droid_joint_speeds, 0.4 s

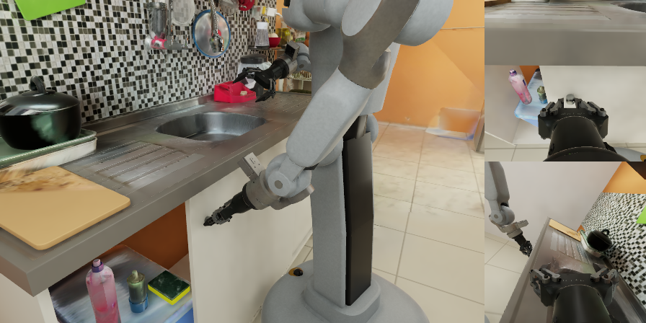R joints -33 56 -34 126 7 -19 -35, 248 189 141, -1 94 -33, 85 19 50, 101. L joints 151 -63 -44 -109 -44 -21 -6, 94 457 -159, 74 21 -64, 28 -96 1, 28. Camera -511 885 304, 69 -62 -37, -67 -74 0

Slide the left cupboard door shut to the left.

[0.00, 0.00, 0.00, 0.00, 0.00, 0.00, 0.00, 0.00, 0.03, 0.03, -0.23, 0.25, -0.23, -0.03, 0.36, 0.74]
